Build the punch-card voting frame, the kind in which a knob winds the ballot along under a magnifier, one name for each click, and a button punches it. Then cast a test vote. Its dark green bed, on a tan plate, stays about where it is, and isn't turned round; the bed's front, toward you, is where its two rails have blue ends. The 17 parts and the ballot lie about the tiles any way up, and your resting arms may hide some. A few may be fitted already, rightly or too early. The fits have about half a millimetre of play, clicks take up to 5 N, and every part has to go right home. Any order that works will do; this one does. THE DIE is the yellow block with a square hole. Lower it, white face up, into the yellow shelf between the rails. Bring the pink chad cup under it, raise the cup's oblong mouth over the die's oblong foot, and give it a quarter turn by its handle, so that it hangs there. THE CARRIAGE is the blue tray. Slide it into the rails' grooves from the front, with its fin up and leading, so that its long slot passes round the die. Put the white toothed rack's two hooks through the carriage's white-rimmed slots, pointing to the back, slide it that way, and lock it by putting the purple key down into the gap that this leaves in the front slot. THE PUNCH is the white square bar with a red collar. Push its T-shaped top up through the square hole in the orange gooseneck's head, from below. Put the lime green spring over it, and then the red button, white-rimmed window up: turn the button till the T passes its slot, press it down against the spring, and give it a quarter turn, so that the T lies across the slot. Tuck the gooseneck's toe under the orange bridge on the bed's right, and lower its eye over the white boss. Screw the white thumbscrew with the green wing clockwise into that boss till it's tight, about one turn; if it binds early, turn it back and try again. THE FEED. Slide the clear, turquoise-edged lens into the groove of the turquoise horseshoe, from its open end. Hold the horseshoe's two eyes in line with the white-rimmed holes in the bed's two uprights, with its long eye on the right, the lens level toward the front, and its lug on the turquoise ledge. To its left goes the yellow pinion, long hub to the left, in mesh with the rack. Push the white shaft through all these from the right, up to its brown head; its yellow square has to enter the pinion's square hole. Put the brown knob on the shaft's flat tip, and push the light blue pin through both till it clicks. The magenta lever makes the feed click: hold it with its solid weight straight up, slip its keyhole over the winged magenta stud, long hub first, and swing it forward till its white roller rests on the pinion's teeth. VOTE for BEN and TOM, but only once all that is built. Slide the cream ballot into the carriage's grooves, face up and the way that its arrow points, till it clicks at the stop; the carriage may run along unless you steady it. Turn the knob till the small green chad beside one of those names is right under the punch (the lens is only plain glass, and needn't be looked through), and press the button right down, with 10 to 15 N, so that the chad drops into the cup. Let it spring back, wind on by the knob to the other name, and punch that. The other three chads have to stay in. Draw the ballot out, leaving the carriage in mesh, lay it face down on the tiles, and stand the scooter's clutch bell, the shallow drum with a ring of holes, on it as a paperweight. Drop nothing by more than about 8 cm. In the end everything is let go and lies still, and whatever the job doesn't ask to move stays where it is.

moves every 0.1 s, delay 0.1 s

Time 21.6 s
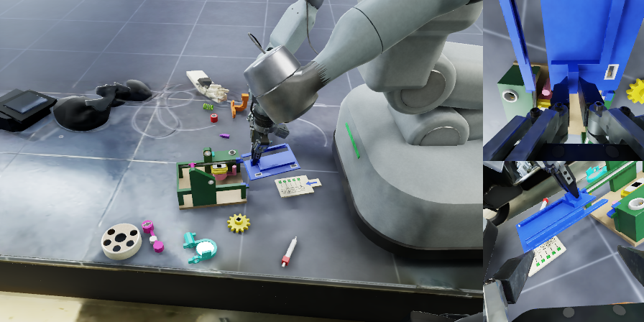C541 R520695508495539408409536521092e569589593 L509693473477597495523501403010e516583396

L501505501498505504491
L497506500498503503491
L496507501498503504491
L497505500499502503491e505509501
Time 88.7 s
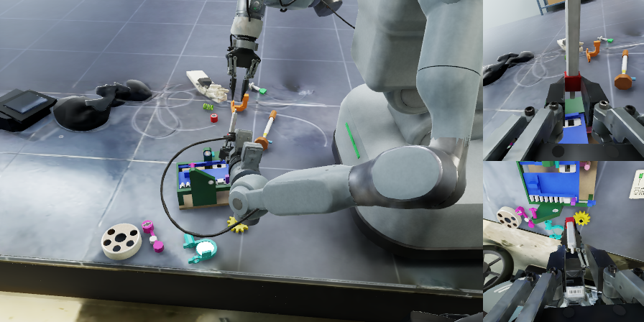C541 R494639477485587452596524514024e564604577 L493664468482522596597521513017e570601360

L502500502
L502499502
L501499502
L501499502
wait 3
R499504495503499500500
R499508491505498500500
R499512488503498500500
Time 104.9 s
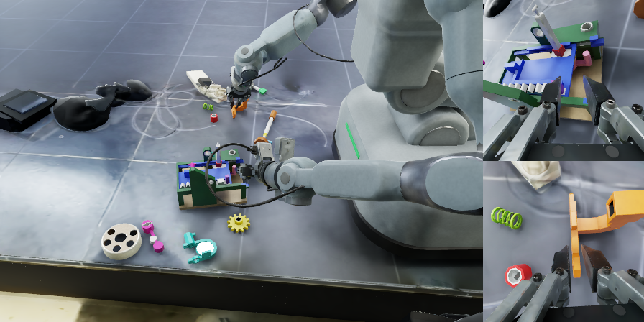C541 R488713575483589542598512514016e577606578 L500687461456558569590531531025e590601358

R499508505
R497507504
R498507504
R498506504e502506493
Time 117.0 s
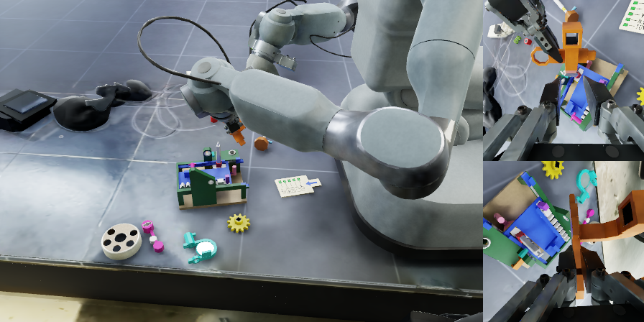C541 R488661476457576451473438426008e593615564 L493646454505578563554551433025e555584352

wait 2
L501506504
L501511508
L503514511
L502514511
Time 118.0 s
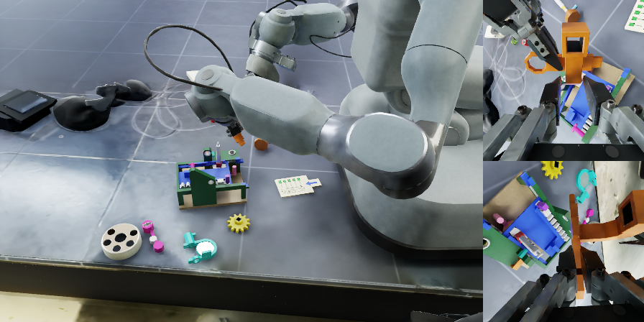C541 R488661475457576451473438427008e593615563 L493653460505578563554551433025e554589355

L501507505
L501507505
L501507505
L501505504
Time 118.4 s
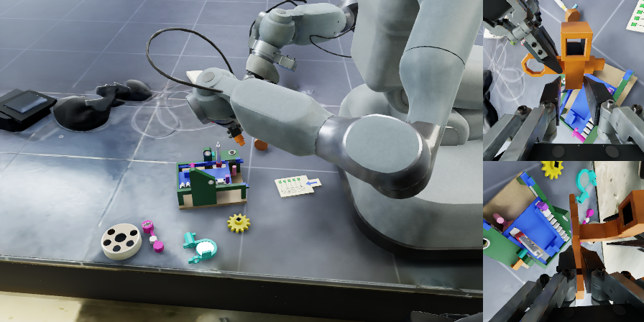C541 R488661475457576451473438427008e593615563 L493655462505578563554551433025e554590357

L501505504
L500506504
L501504503501500500476
L501502501500499500476
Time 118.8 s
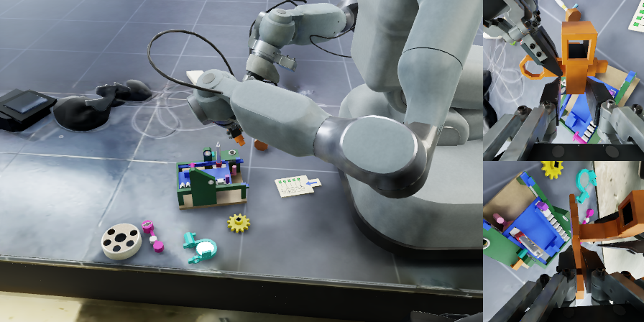C541 R488661475457576451473438427008e593615563 L493657464505577563554551433016e553591358

L500501500500500500485
L500500500500500500485
L500500500500500500485
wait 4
R500500500500500500514
R500500500500500500509
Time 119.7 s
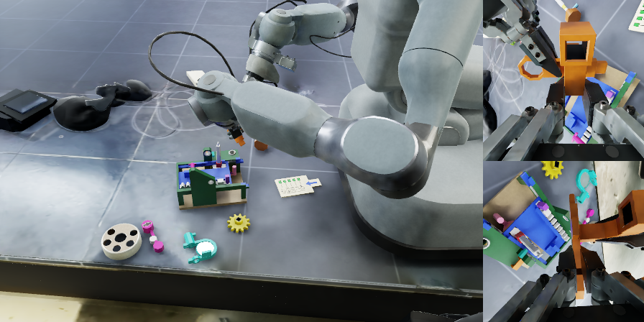C541 R488661475457576451473438427009e593615563 L494657464505577563555551433016e554591358

R500500501500500500507
hold
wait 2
R503497504
R505492506
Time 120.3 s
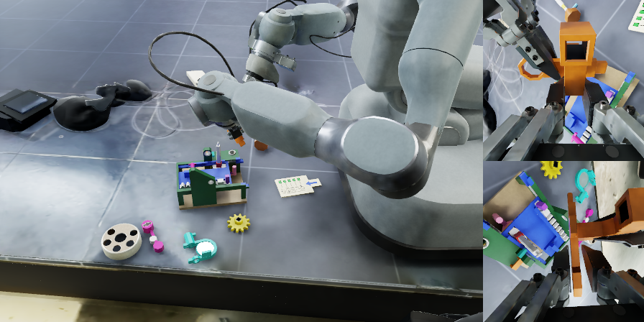C541 R488661476457576451473438427016e593615565 L494657463505578563555551433016e554591358

R510483511
R513476515
R514473516
R514473515
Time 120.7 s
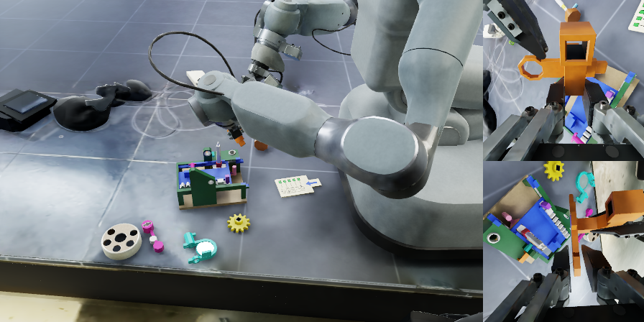C541 R493652481458576451472438427016e597611569 L494657464505578563555551433016e554591358

R514474516
R514474517
R508484510
R502494503
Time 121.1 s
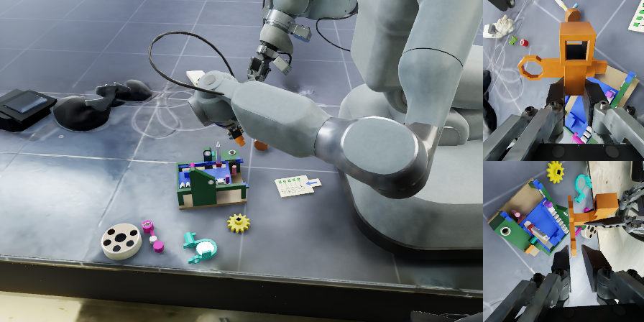C541 R498643487457576451473438427016e600607575 L494657464505578563555551433016e554591358

hold
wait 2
R502497503498502499500 L499495497500502501490
R505493507495504499500 L499490493500505503490
R504498510491509499500 L498490493499510506490
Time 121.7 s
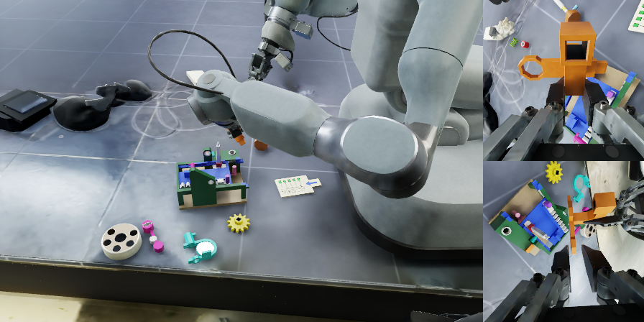C541 R499642488456575449470435430016e605605575 L493655462506577563551552432016e553590358

R504504512487512497500 L498492496498515508490
R503515515486513496500 L498494500498516509490
R500523518487513496500 L497496500498516509490
R500531519486513496500 L498498502499516509490
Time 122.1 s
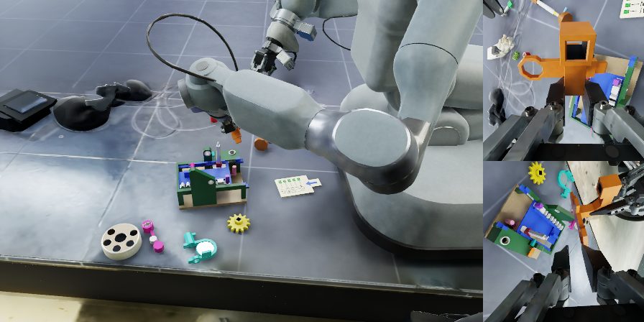C541 R500646493450565443457424451016e618601574 L492652462510580560527556421016e548587358

R498535519486513496500 L497499504499516509490
R499539520487513495500 L498500506498516508490e462454495
R498538518486513495500 L497500506498517509490e447424493
R499537517486513495500 L495505499495517510490
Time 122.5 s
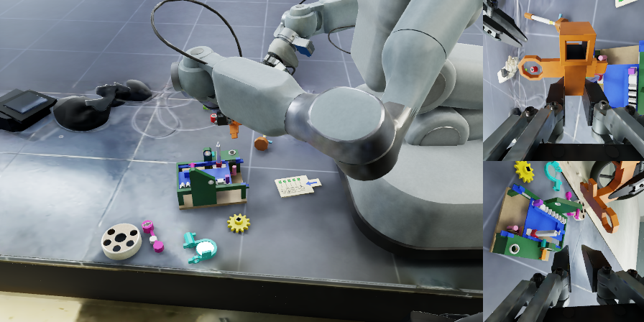C541 R499659499442555440447418477016e627600568 L490650467513581558499558419016e536575360

R499535516486513495500 L496508498495517509490
R499528513486513496500 L497507506497517509490e462446522
R499524511487513496500 L493507504496516510490
R501517507489510496500e505502490 L494509505496516509490
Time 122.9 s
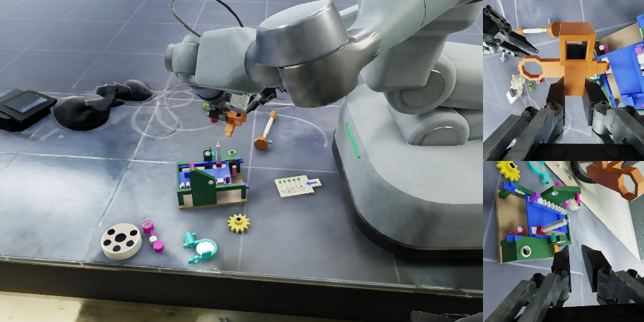C541 R498669503433546441441419505016e631602561 L487652469514585551471552420016e520552366

R501511504492508497500e503500495 L496509509498516509490e478476527
R501506502496504499500 L494510509498516509490
R502503499 L494511508497516509490
R501502500 L494511511498516509490e485488527
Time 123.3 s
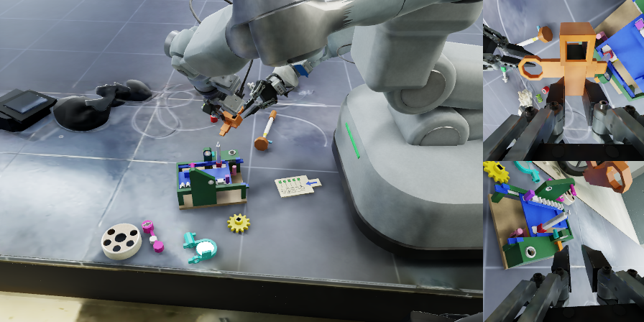C541 R498672504430543443440421514016e632602559 L485655475515588544445545429016e512545376

L495511512498516509490e485485529
L493513509498516509490
L493513509498516509490
L494514509498515509490e488485532
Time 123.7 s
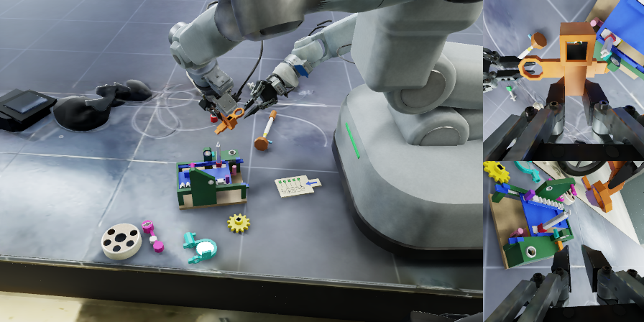C541 R499672504430543443440421515016e632602559 L482659482513591539422534447016e506541389

L496515510499516509490e489482535
L493516505497517510490
L493517505497516510490
L495515508499516509490
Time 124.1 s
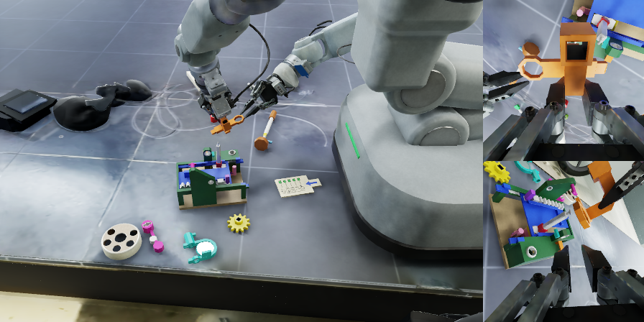C541 R499672504430543443440421515016e632602559 L480664486510594534409522466016e502538400

L496516506499516509490
L495517504498515509490
L497517504498516509490
L498510501499509505490
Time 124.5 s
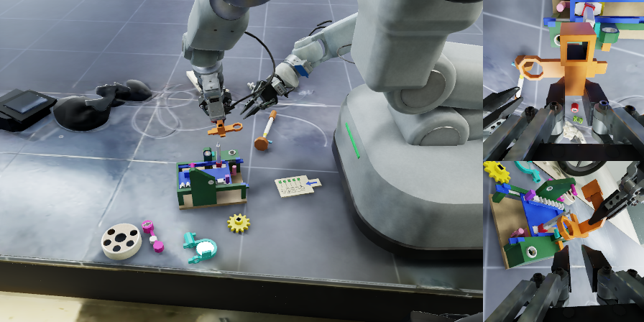C541 R499672504430543443440422515016e632602559 L478669491505595531401508489016e501538407

L499509499499508504490
L497511500499511507490e500510502
L499510501499510506490e500513499
L501508502500505502490
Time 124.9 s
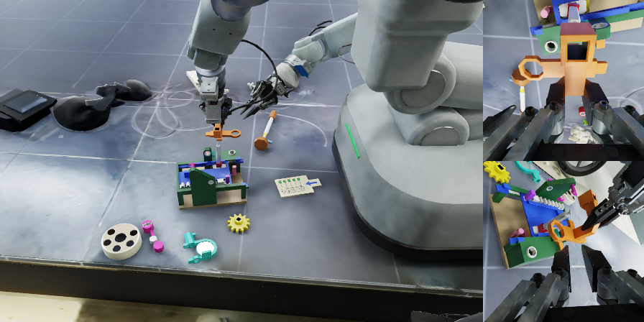C541 R499672504430543443440422515016e632602559 L478673491501596529400501502016e501540410

L500508501
L498508500500502502490
Re499498505 L499509499500503502490e501514495
Re499498505 L499509499e502516493
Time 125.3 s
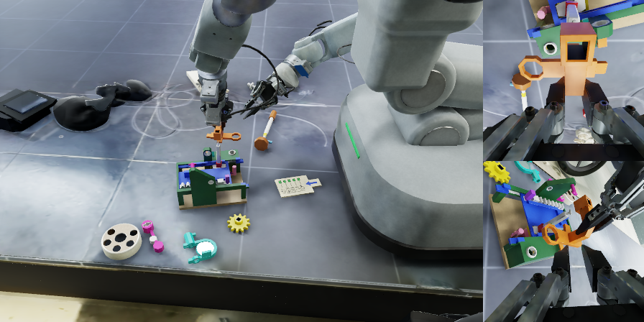C541 R499672504430543442440422515016e632602559 L478676492501596528400499507016e501544410

L500505500
L498501500
L497500499
L498501499
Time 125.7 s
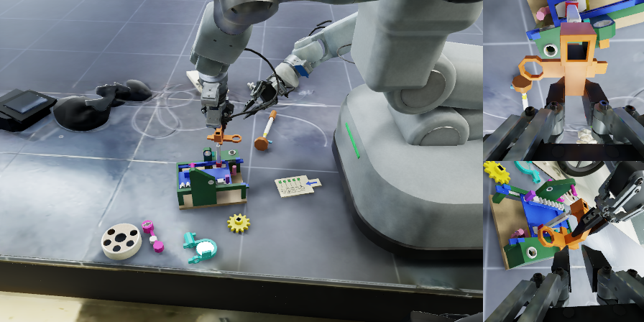C541 R499672504430543443440422515016e632602560 L478676492501596529400499506016e501546409

L498501499
L498501499
L498501499
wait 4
L500502499
L500505499
L501506499
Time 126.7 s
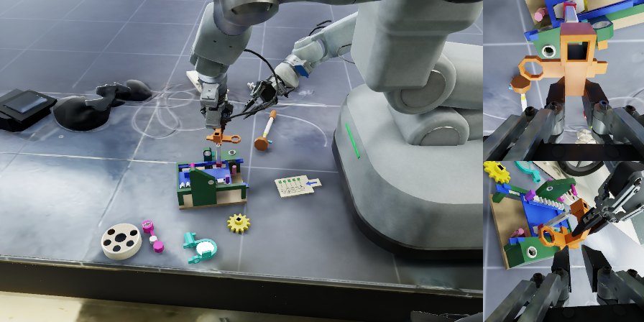C541 R499672504430543443440422515016e632602560 L477677492501596529400499506016e501547409

L501507499499500500490
L501507500e502513496
L501507500e502514494
L503504501
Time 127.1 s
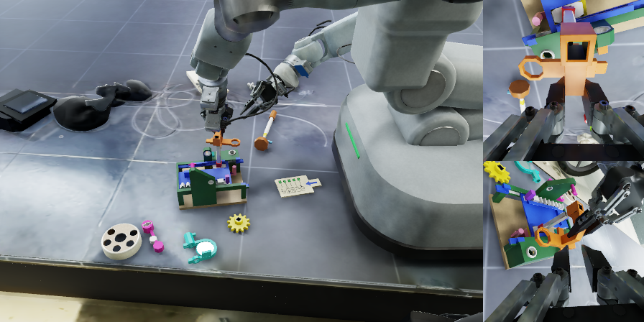C541 R499672504430543443440422515016e632602560 L478680491500596528400499506016e502550409

L501502501
L500503500
L501503500
L502503501
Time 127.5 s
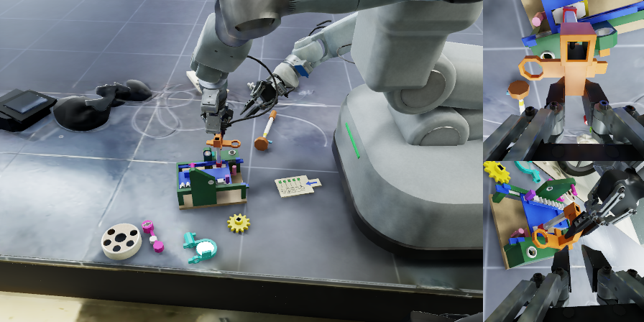C541 R499672504430543443440422515016e632602560 L478681491501596528400499506016e502552408

L501503501e502508497
L501504500e502509496
L502503501
hold
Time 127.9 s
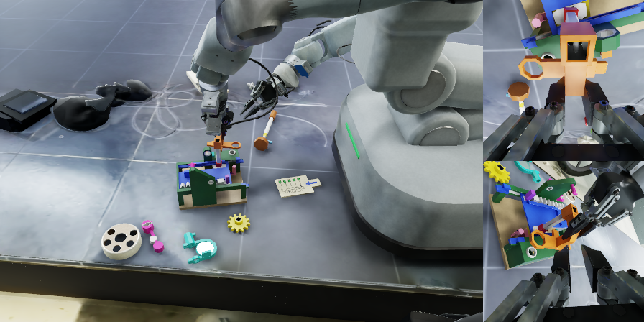C541 R499672504430543443440422515016e632602560 L478683491501596528400499506016e502555407

hold
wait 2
L501504501
L500507500
L501509500
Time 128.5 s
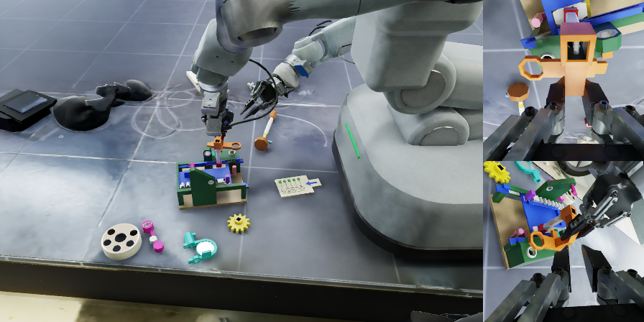C541 R499672504430543443440422515016e632602560 L478684492501596529400499506016e503556408

L500510499
L501509498499499499490
L501506496499498498490e503510496
L501505496500497498490e503510494
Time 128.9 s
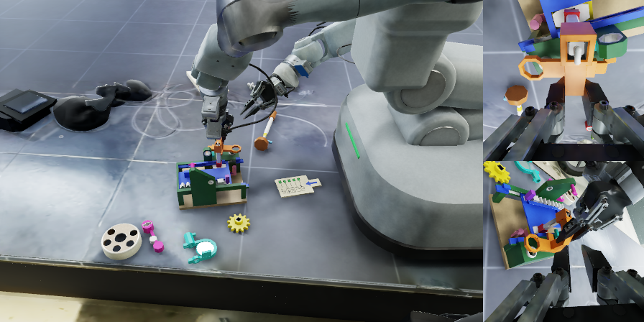C541 R499672504430543443440422515016e632602560 L478687491502596528400500505016e503558408

L501505497500497498490
L501506498500498498490
L502506498500499497490
L502506498499500497490
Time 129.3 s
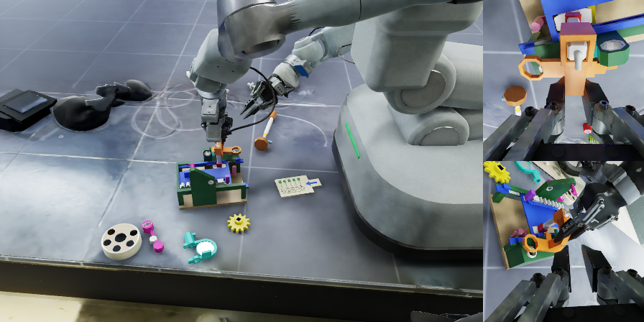C541 R499672504430543443440422515016e632602560 L478688491503596529400503502016e504561408

L501506498
L501507498499500498490e502509501
L500507499500500497490e503510500
L500504499
